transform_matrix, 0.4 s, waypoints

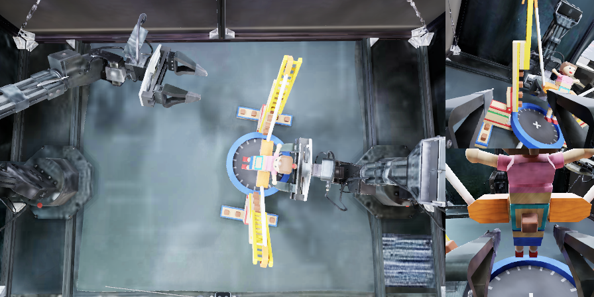R 40 -98 155, 11 98 18, 99 -12 2, 57. L 210 49 235, -17 -98 -1, -91 16 39, 61. Camera 0 -7 853, 11 1 -99, 0 -100 -1
right matrix: -0.039 0.993 0.110 0.040 -0.178 -0.115 0.977 -0.098 0.983 0.019 0.181 0.155; gripper: 0.057
left matrix: 0.382 -0.907 -0.175 0.210 -0.078 0.156 -0.985 0.049 0.921 0.390 -0.011 0.235; gripper: 0.061

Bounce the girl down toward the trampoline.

right matrix: -0.028 0.994 0.106 0.040 -0.170 -0.109 0.979 -0.083 0.985 0.010 0.172 0.152; gripper: 0.058
left matrix: 0.392 -0.904 -0.170 0.209 -0.078 0.151 -0.985 0.049 0.917 0.399 -0.012 0.236
